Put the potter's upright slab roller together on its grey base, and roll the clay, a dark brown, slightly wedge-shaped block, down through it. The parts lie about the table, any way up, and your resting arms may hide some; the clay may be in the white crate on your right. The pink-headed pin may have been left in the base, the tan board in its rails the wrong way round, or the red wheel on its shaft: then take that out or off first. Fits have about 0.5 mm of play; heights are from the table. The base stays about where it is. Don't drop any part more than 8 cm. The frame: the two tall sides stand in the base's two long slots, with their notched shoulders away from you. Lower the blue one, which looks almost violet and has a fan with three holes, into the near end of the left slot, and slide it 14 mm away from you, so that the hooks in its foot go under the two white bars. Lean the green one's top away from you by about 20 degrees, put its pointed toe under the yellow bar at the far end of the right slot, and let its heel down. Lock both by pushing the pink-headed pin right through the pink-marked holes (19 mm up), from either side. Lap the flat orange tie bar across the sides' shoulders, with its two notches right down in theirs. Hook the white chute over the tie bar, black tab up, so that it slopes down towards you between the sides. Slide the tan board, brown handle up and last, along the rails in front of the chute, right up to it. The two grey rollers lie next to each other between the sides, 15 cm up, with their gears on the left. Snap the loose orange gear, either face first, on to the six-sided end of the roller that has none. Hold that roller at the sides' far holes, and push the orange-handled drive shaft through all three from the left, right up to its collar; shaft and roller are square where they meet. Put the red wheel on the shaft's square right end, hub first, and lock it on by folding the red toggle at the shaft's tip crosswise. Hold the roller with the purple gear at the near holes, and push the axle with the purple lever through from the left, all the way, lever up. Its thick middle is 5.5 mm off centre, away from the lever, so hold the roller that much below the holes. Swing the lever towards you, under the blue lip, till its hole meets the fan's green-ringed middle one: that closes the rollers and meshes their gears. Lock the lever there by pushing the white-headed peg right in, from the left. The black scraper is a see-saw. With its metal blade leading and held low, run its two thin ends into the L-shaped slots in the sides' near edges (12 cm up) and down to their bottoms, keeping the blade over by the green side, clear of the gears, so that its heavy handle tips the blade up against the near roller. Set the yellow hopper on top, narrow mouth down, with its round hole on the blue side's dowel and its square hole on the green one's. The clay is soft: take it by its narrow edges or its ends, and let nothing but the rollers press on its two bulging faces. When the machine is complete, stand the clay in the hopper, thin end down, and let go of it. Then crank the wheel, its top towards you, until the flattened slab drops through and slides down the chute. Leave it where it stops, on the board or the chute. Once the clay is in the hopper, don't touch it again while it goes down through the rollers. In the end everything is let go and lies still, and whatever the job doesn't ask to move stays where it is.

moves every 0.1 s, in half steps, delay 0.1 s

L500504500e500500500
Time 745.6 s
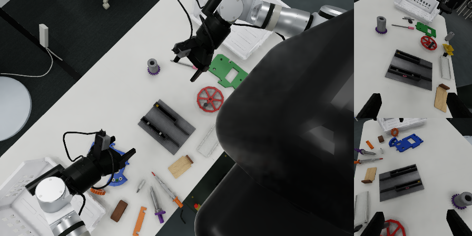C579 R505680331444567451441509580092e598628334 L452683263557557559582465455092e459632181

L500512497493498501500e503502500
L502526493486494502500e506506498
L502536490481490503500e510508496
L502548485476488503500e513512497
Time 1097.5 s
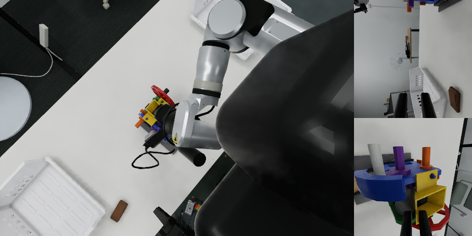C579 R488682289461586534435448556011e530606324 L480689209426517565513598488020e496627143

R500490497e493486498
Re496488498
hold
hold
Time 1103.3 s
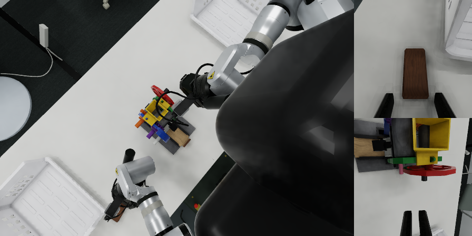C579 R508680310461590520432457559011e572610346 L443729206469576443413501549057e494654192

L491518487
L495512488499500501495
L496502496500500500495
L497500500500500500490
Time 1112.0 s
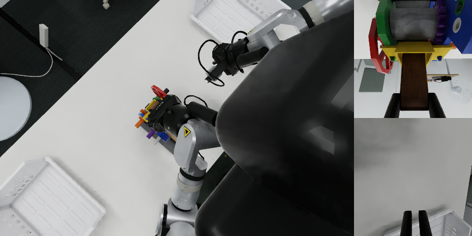C579 R537692344460590520432457559011e610593344 L480671295446570547435500424038e500654209

L499518496
L499516499
L500514497e513502491
L500514497e516502491
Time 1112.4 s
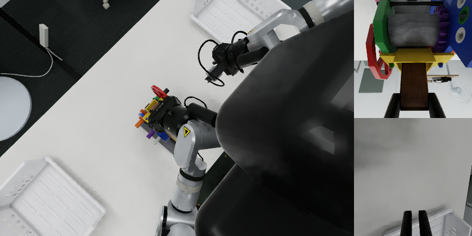C579 R537692344460590520432457559011e610593344 L479674295445569547435500424038e501655207

L500514497
L499512499
L497510497
L497508497
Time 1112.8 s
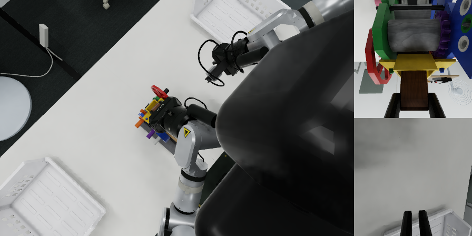C579 R537692344460590520432457559011e610593344 L480676295446570547434500425038e502655206

L497508497
L499508499
L499510496
L499510496
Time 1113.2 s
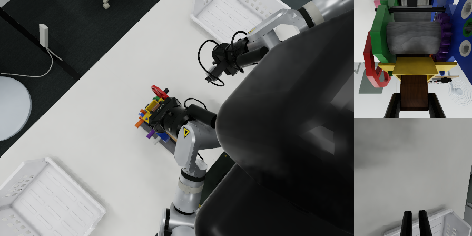C579 R537692344460590520432457559011e610593344 L479677295446570547435500424038e502655206

L500512497
L500510497
L500510497
L499510499
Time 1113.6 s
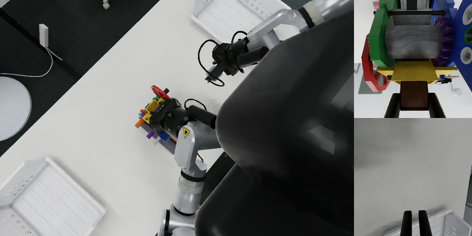C579 R537692344460590520432457559011e610593344 L479679295446570547435500424038e502655205

L499508499
L500504497
hold
hold
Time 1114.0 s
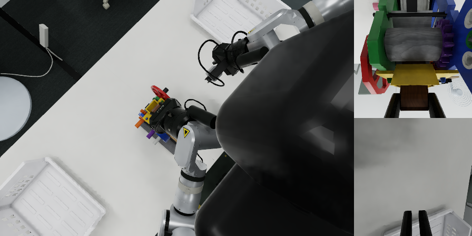C579 R537692344460590520432457559011e610593344 L479680295446570547435500424038e502655205

hold
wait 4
L500502500500500500514
L500502500500500500512
L500500500500500500507
